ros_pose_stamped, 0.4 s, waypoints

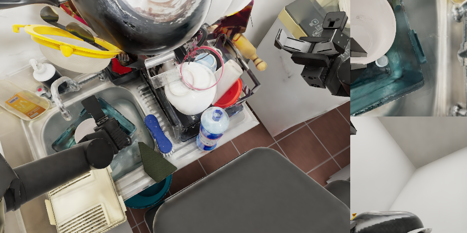R 306 -356 406, 34 59 73, 75 30 -59, 106. L 488 161 -13, 52 17 -84, 14 -98 -12, 9. Camera 159 36 792, 27 -15 -95, -49 -87 0
right_pose: {position: {x: 0.3061, y: -0.3557, z: 0.4062}, orientation: {x: -0.366, y: 0.002, z: -0.465, w: 0.806}}
right_gripper: {position: 0.1063}
left_pose: {position: {x: 0.4877, y: 0.1607, z: -0.0125}, orientation: {x: -0.957, y: -0.051, z: -0.274, w: 0.077}}
left_gripper: {position: 0.0093}

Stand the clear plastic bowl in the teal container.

right_pose: {position: {x: 0.3061, y: -0.3558, z: 0.4064}, orientation: {x: -0.366, y: 0.002, z: -0.466, w: 0.806}}
right_gripper: {position: 0.1066}
left_pose: {position: {x: 0.4909, y: 0.1597, z: -0.0450}, orientation: {x: -0.954, y: -0.045, z: -0.287, w: 0.071}}
left_gripper: {position: 0.0003}
